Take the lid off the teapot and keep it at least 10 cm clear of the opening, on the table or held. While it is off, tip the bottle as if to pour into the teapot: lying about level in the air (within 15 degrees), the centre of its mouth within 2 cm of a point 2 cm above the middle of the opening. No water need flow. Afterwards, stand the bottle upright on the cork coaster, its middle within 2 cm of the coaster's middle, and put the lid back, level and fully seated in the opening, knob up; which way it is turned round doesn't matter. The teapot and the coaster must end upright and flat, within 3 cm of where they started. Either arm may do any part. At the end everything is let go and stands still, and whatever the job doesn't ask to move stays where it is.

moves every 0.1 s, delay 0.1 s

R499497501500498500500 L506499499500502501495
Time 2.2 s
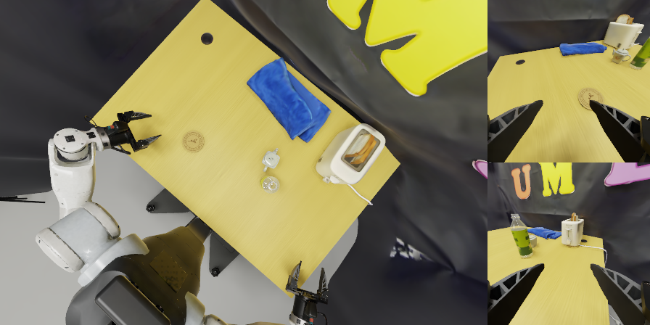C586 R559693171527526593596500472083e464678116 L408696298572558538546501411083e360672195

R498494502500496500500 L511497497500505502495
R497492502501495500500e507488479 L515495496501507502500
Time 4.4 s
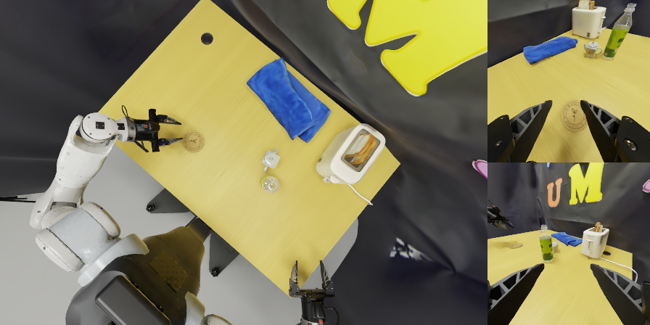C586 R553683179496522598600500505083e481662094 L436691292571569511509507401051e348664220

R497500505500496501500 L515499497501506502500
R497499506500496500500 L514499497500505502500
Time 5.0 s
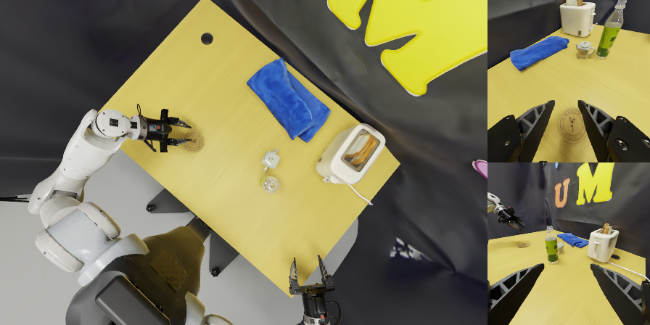C586 R551682182486521597599501514083e488657092 L445691290569573503496507400041e349662231

R497500508501496500500 L514500497501504502500
R497499508501496500500e513492497 L515499496500505502500
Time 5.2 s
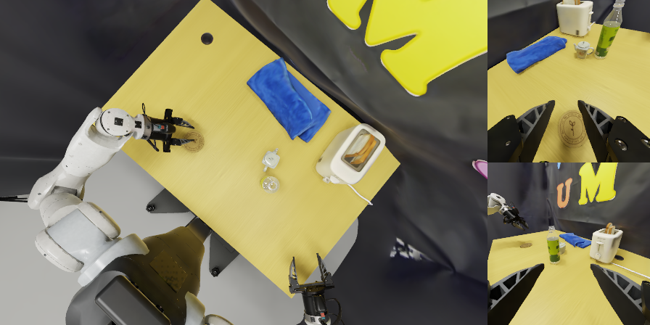C586 R550682184483521596599502517083e490657091 L448691289568574501493508401041e349661235

R497499507500495500500e514490495 L515499497500505501500
R497502504499496500500 L511500499501504501500
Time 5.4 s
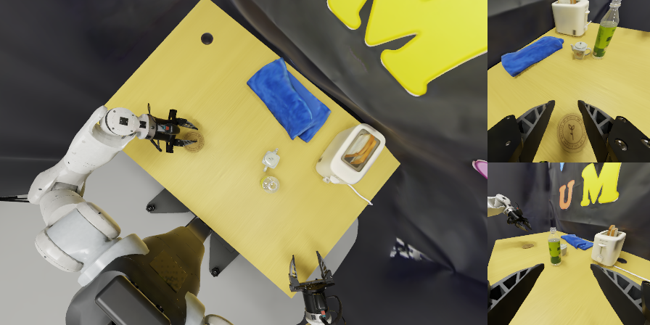C586 R550682185481520596598501519083e491656091 L451691288567574499490508401041e350661237

R497502506500497500500 L511501498501504502491e502492516
R497501508501497500500 L513501498500504502491
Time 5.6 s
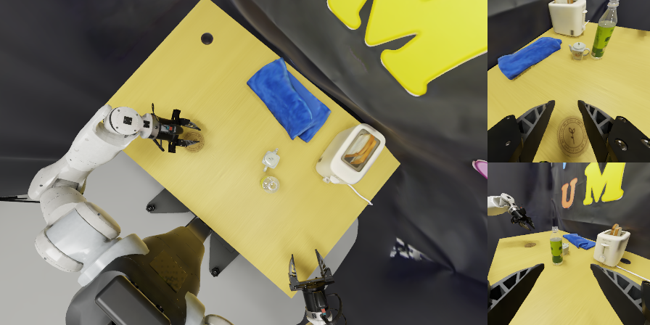C586 R549682186479521595598501522083e493655091 L453691288567575498487508401039e351660240

R497501509501496500500e513493498 L513501498500504502494
R497501508501496500500e515491498 L513501498501504502500
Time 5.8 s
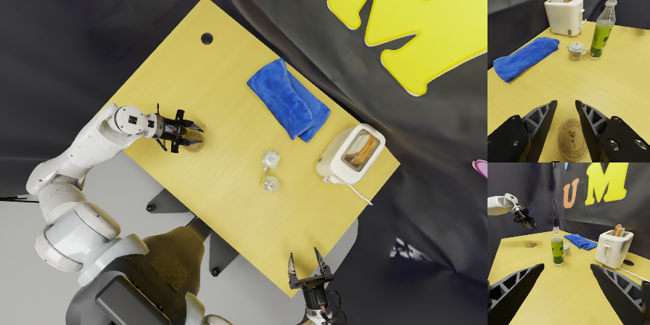C586 R548682188477520595597501524083e495655091 L456691287565576495484508402032e351658244

R496503507499496500500 L514501498501504502500
R497503508500496500500 L514501498500505502500
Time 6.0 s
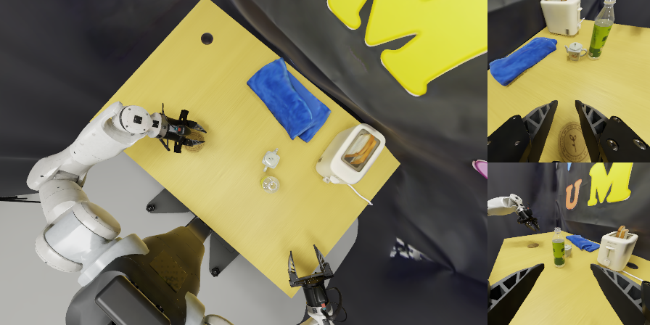C586 R547682189474520594596501527083e498653091 L458691287564576494481508402031e353657248

R497501509500496500500 L514500498500505502500
R497501508500496500500 L513500498500504501500
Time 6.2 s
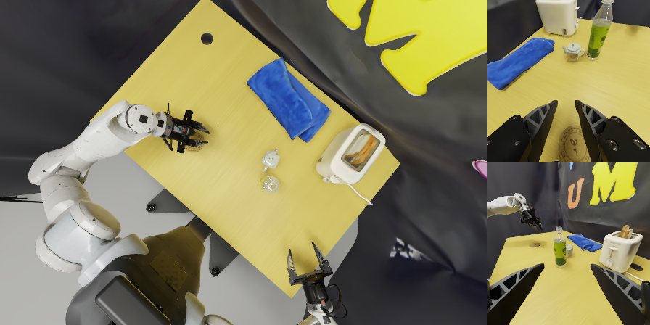C586 R547683191471520594596501529083e499653091 L461691286563577492478508403031e355656251

R497501508501496500500 L513501497500504501494
R497502509501496500500e514493501 L514502497500504502495e510494516
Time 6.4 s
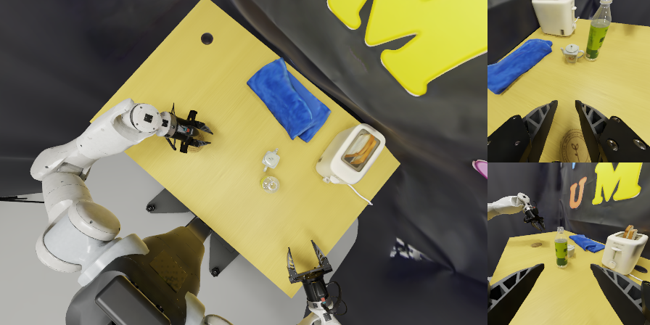C586 R546683193469520593595501532083e502653092 L464691286562578490475507404030e357656254

R497502510500496500500e515492501 L514502498501504502500e511494517
R496504508499496500500 L513501499501504502500
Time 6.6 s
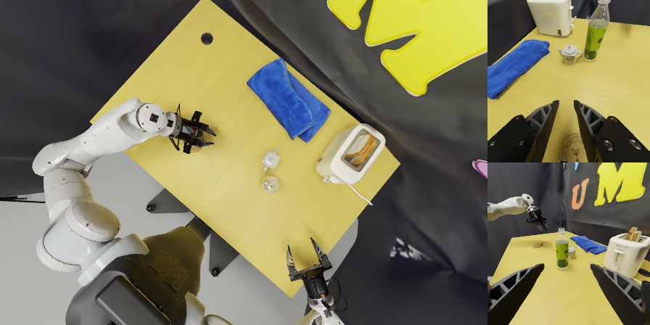C586 R545683195466519592594501534083e504652092 L467692285561578488472507404027e359655258

R497503509500497500500 L514501499501504502500
R498503509501497500500 L514501498500504502500
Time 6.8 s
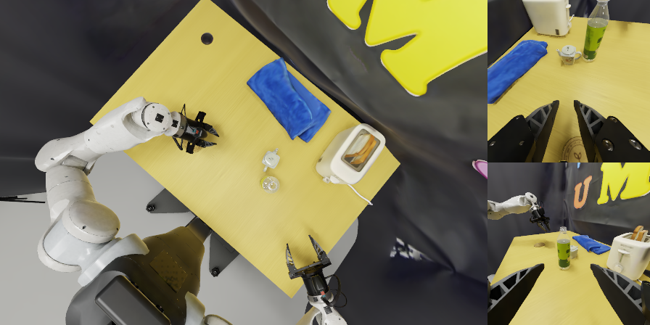C586 R544684196464519591593501537083e506651093 L470692285559580487469507405027e361655260

R498503509501496500500 L515502497500504502500
R497502509501496500500e515495504 L515502497500504501500
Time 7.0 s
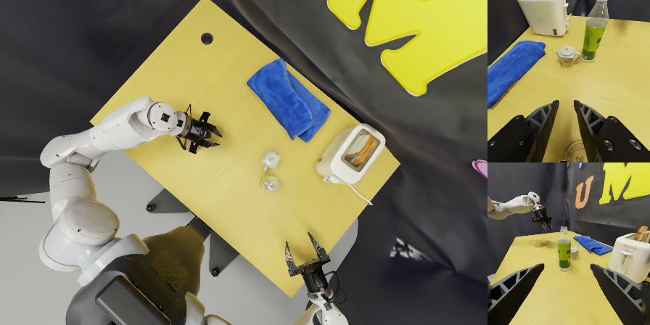C586 R544685198462519590592501539083e508651094 L473692284557580485466507406027e365655263

R498501506e511493501 L509500498
R498503506500498500500 L508501499500502501500
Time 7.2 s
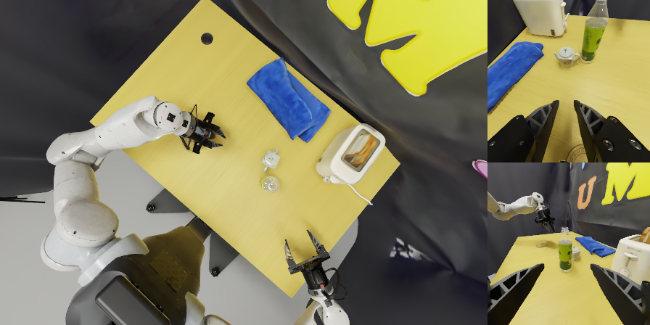C586 R543685200459518590591500541083e511650095 L475693284557581484463507407027e367656265

R497504508499497501500 L512502498500504502500
R497503510500496500500 L515502496500504501500
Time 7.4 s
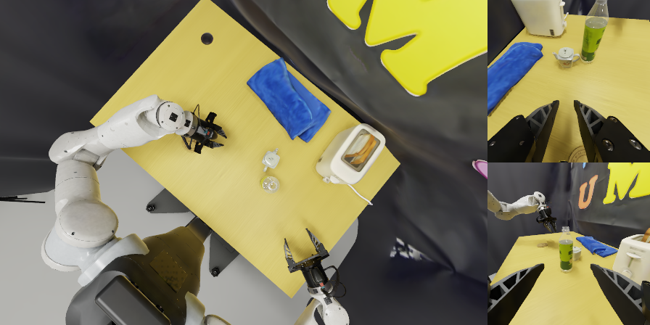C586 R543686201458518589590501543083e512650095 L477693283555581482462506408027e369656266

R498503510500497500500 L515501498501504501500
R498504510501497500500 L514502497500504502500
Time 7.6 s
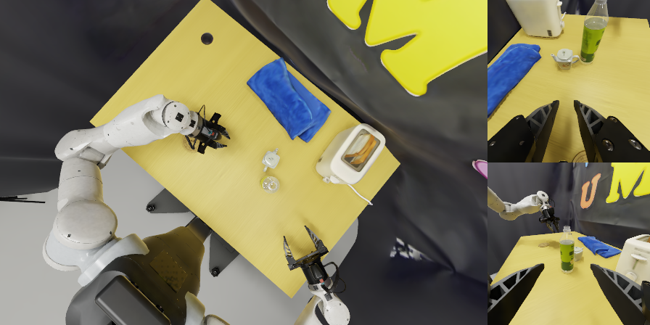C586 R542686203456518588589501545083e515650097 L480693283554582481459506409027e373657268

R498503510501496500500 L515502497500504502500
R497503510500496500500 L514502497500504501500
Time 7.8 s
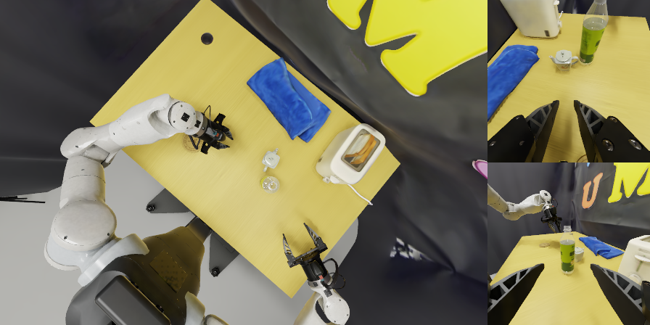C586 R541687205454518587588501547083e517650098 L483694282552583480456506410027e376657269

R497503510500497500500 L514502497500504501500e514494510
R497504510501497500500 L514502497500504502500e515493510
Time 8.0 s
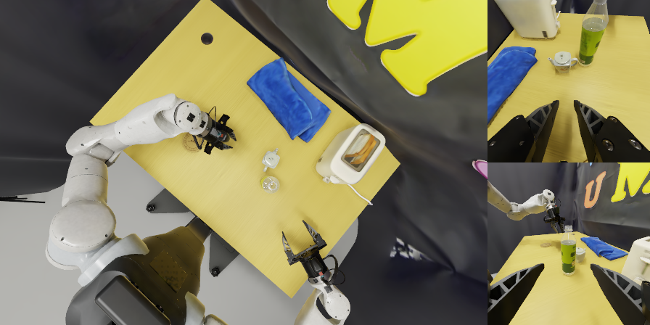C586 R540688207451517586587501549083e519651100 L486694281551583478453505412027e380657271

R498505511501497499500 L514502499501504502500
R498504511500496499500e512499509 L515503497500504501500
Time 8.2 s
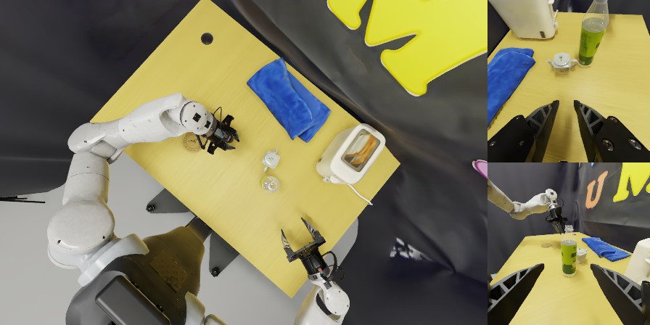C586 R540689209450517585586501551083e520651101 L488694281549584477451505413027e383656273

R498504511500496500500e512499509 L514503497500504501500
R498504510500497500500 L514503497500504502500
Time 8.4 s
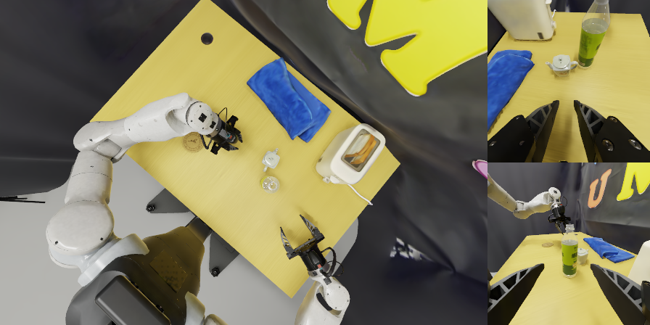C586 R539690211447517583585501553083e522652103 L491695280548584475448505414027e386656274

R497504510500497500500 L514502498501504502500e516492508
R497504511501497500500 L514502497501503501500e515491508
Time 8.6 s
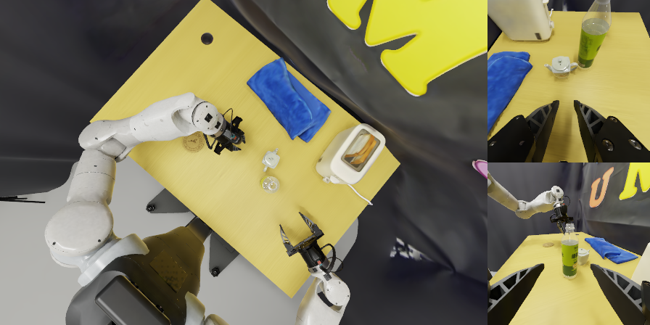C586 R538691213445517582583501555083e524652105 L494696280546585474446504416027e390656275

R497505511501497500500 L514502499501503501500
R497505511500497500500 L515503497500504502500
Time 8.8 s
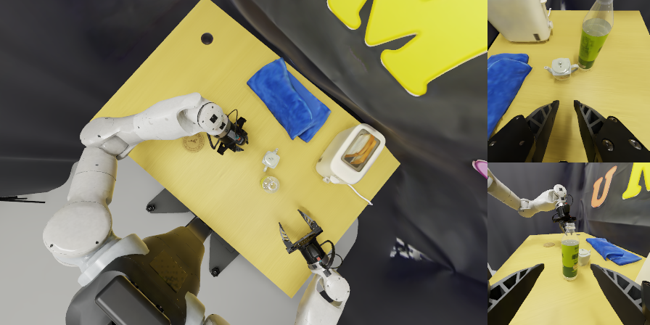C586 R537692215444516581582501557083e525654107 L497696279545585474444504417027e393654277

R498505511500497500500 L514503497500504502500
R497505511501497500500 L514503497500504501500
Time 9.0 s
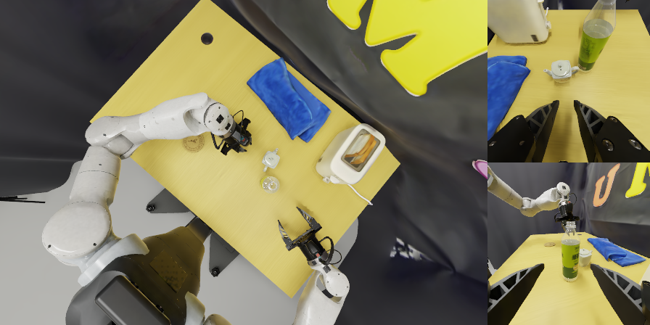C586 R537693217442516580581501559083e525656109 L500697279543586473442503419027e397654277

R497505511501497500500 L514504498500503501500e516491505
R498505511500497500500e508503512 L513503498500503502500e515489506
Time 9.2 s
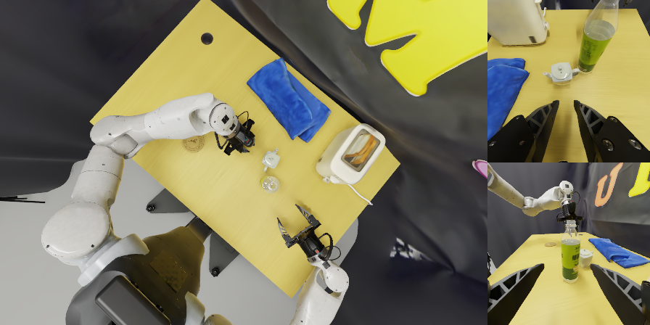C586 R536694219440516579580500561083e526658112 L503697278542586471439503420027e400653278

R498504510500497500500e509501511 L511502500501503502500
R499504508 L511502498500503501500
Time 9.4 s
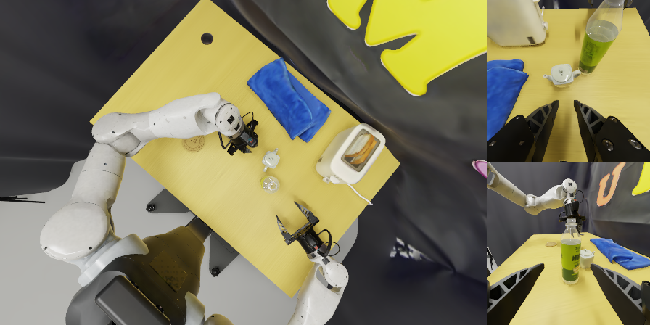C586 R535695221438516577578501563083e527659115 L506698278540587470437502422027e404651279

R499503508501498500500 L509503498500502501500
R498503507 L508502498500502501500
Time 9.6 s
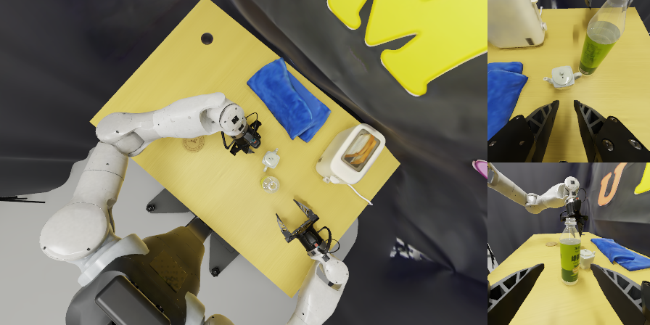C586 R535696222437516576577501563083e528659116 L507698277539587470436502423027e406651279

R499503507500498500500 L508502499500502501500e509491504
R499502504 L505501500e505490504
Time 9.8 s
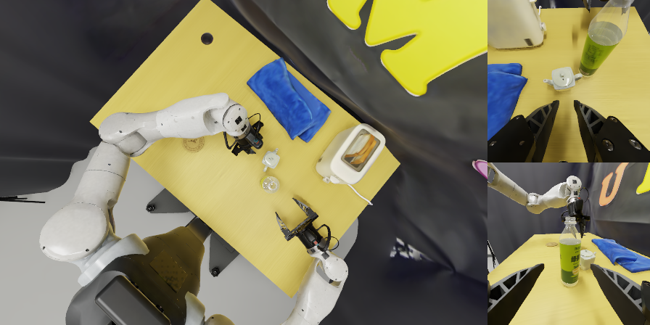C586 R534696224436515576577500564083e528660117 L509699277538587469435501424027e408650280

R499501504e506496503 L504501501501501500500
R499502504500499500500e507495503 L505501499501502500500
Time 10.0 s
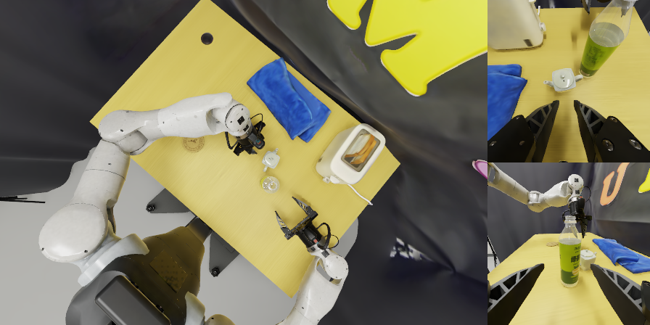C586 R534697225436515575576501565083e529660119 L510699277537587469435501424027e409648280

R499503504 L506502499
R500502504 L505501499500501501500
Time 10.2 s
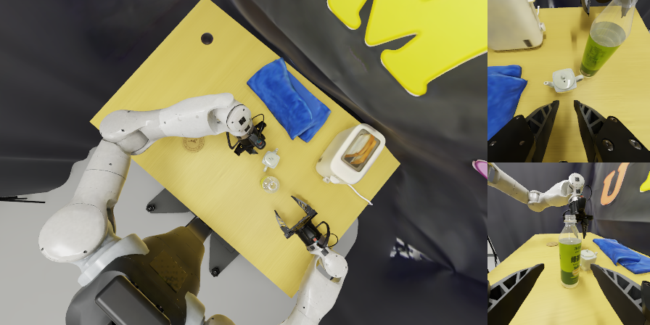C586 R534697225435515575576501565083e530660119 L511699277537588469434501425027e410648280

R500502504501499500500 L504501499e507492503
R499502503 L505501499500502501500e506491503
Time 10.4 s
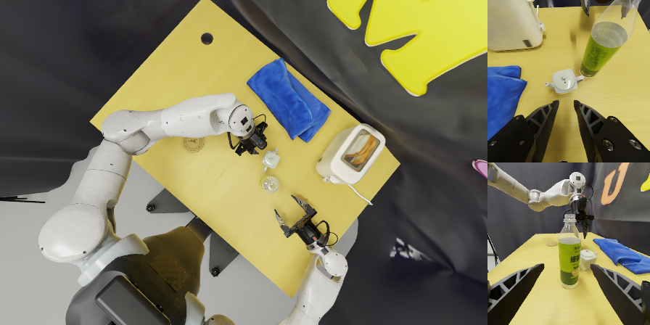C586 R534697226435515574575501566083e530660120 L512699276536588468433501425027e411647281

R499501503500499499500e505497504 L504501501
R499501503e506496504 L504501500
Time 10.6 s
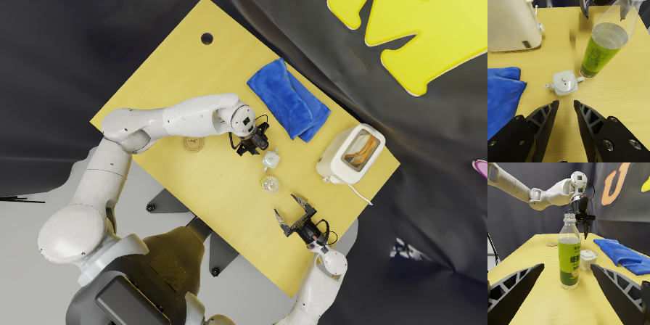C586 R533698227434515574575500566083e530661121 L513699276535588468433500426027e412646281

R500501503500499500500 L504501499
R500501503 L504501499500502500500
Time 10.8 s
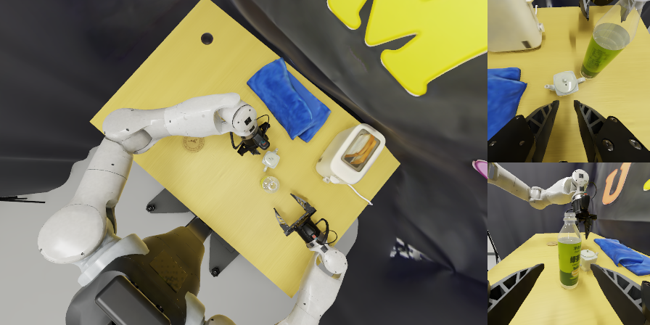C586 R533698227434515574574500567083e531660121 L513700276535588468432500426027e413646281

R500501504500499500500 L504501499
R499501504 L504501499e505492502
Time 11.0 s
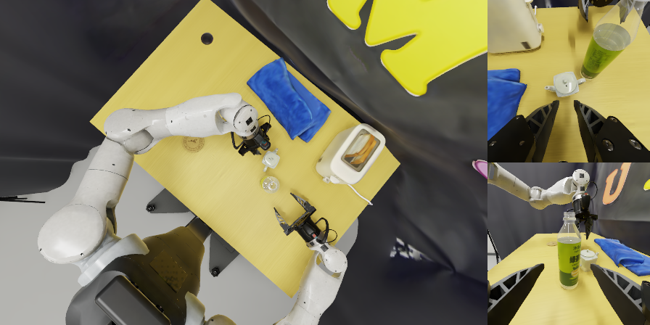C586 R533698228434515573574500567083e531660122 L514700276535588467432500427027e414645281

R499502504500499500500 L504501499501501501500e505491502
R499502503e505497505 L503501502
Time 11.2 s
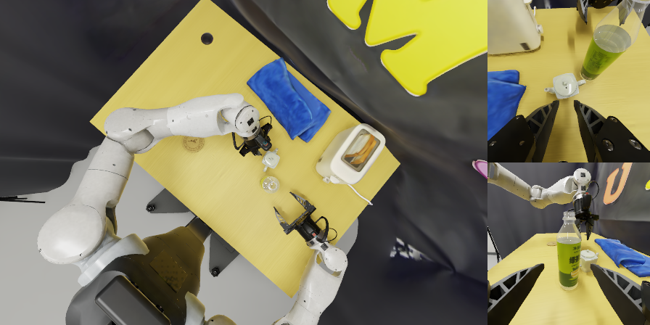C586 R533699229433515573574500568083e532661123 L515700276534588468431500428027e415644281

R500502503500499500500e506495504 L504501500
L502501499
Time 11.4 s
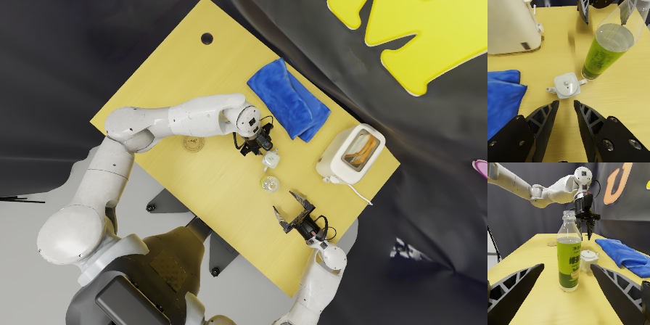C586 R532699229433515572573500568083e532661124 L516700276534588468431500428027e416643281

hold
hold
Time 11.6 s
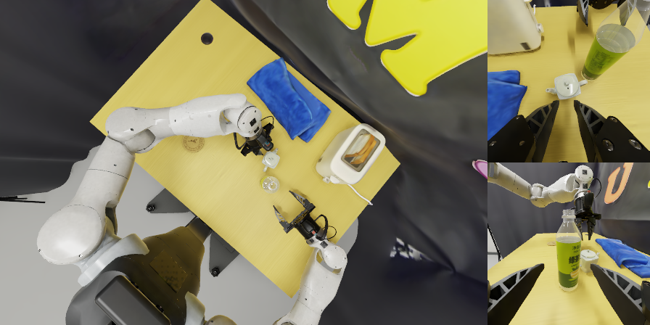C586 R533699229432515572573500568083e533660124 L516700276534588468431500428027e417643281

hold
R497501504 L503502497
R493502509 L506504494
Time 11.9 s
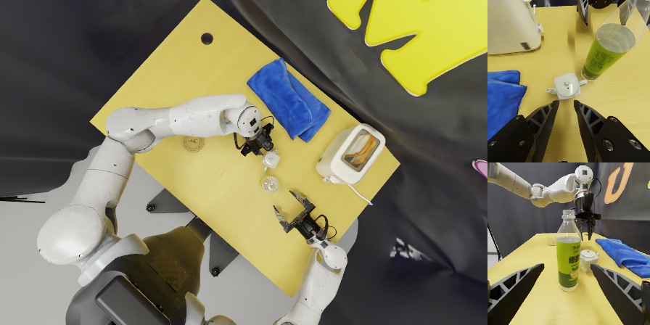C586 R533699230432515572573500568083e533660124 L516700276534588468431500428027e417644281

R490502512 L507505493
R490502512 L506506494
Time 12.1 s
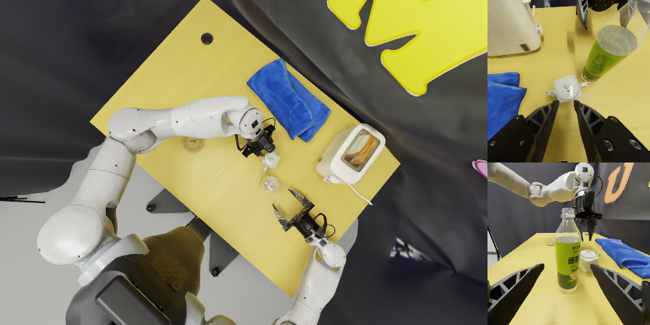C586 R531700231433515572573500568083e533661125 L518701274534588468431500428027e418644281

R490502511 L506506494
R490502512 L506507494
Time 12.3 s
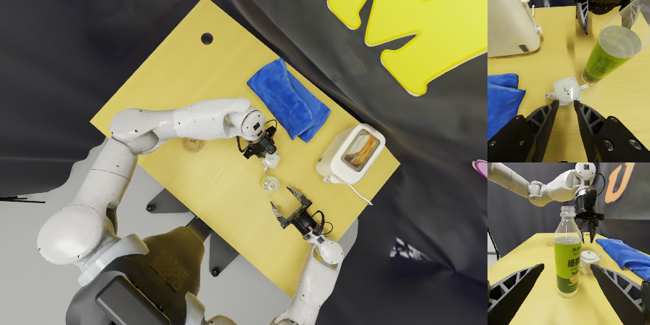C586 R530700233433515572573500568083e532662126 L519702273534588468431500428027e419644280

R489502512 L506508494
R489502512 L506508494
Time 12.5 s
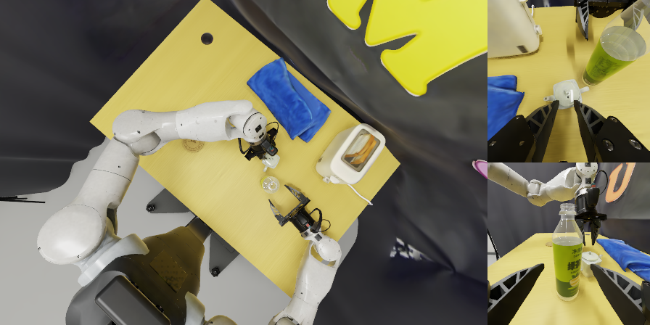C586 R528701236433515572573500568083e532663127 L520703272534588468431500428027e420645280

R489503512 L506508493
R489503512 L505507494
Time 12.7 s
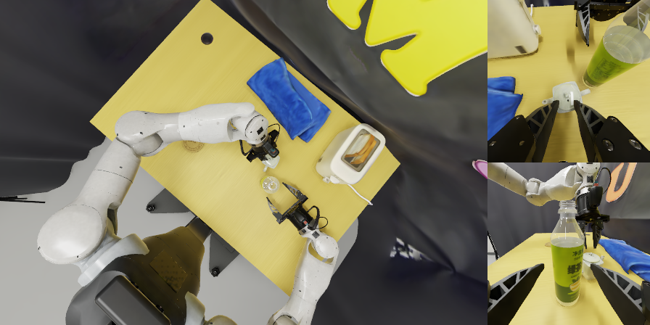C586 R526701238433515572573500568083e532664128 L522704271534588468431500428027e422646279

R489502511 L504507495
R490501510 L504507496
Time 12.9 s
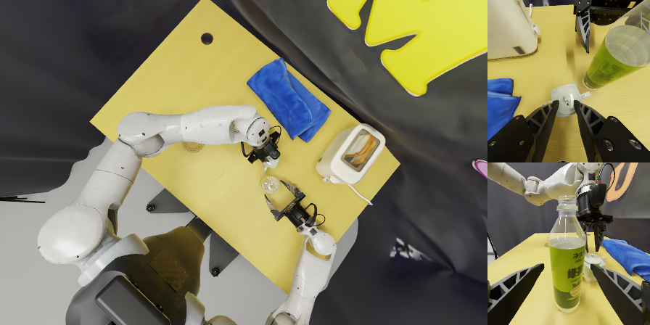C586 R523702240433515572573500568083e531665129 L523706269534588468431500428027e423647279

R491501510 L503507496
R494500507 L502505498
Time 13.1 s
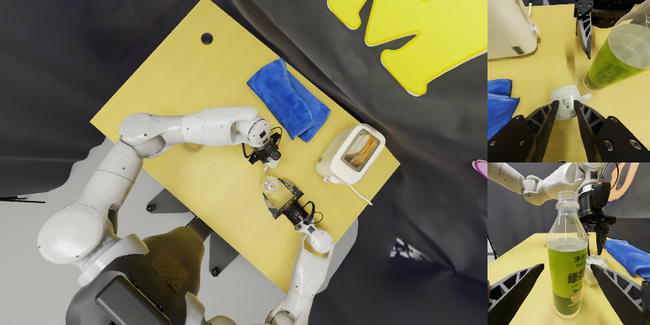C586 R522702242432515572573500568083e531665130 L523707269534588468431500428027e423647278

R494500506 L501504499
R494501507 L502504498
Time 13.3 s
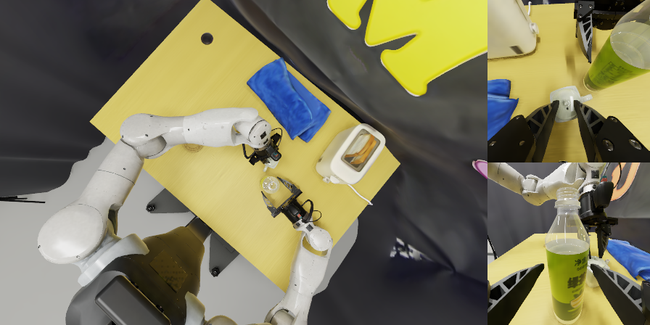C586 R521702243432515572573500568083e531666130 L524708269534588468431500428027e424647278

R494500505 L501504498
R497500502500500500493 L500502499
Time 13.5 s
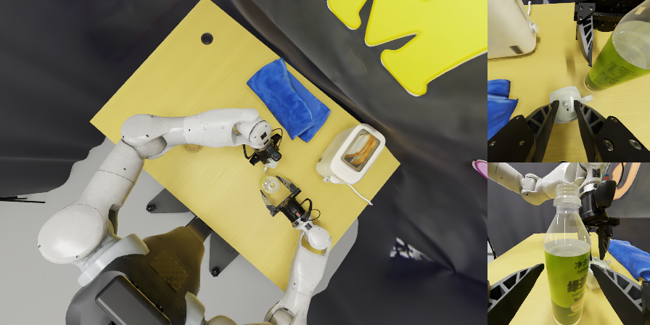C586 R520703244432515572573500568083e530666131 L524708268534588468431500428027e424648278

R499500501500500500493
hold
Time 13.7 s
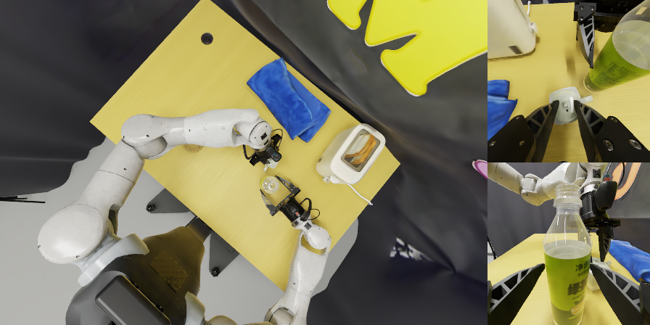C586 R520702244432515572573500568079e530666131 L524708268534588468431500428027e424648278

hold
hold
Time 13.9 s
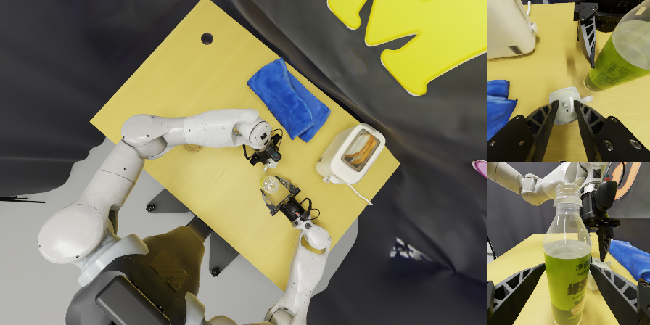C586 R520702244432515572573500568076e530666131 L524708268534588468431500428027e424648278

hold
R500500500500500500479 L500501500500501500473
R500500500500500500479 L500501500500501500473
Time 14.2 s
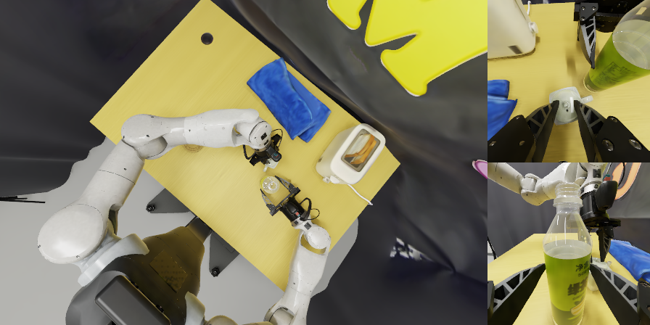C586 R519702244432515572573500568072e530666131 L524708268534588468431500428020e424648278

R500500500500500500488 L500500500500500500487
R500500500500500500493 L500500500500500500494
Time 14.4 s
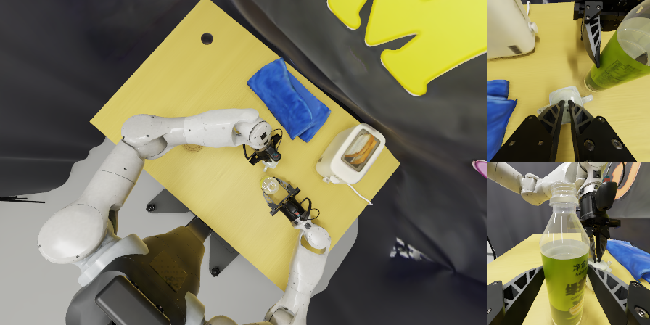C586 R519702244432515572573500568063e530666131 L524709268534588468430500428007e424648278

R500500500500500500493 L500500500500500500494
R500500500500500500493 L500500500500500500494
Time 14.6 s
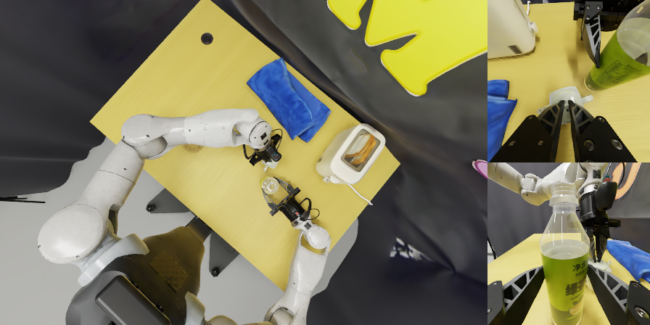C586 R519703244432515572573500568063e530666131 L524709268534588468430500428007e424648278

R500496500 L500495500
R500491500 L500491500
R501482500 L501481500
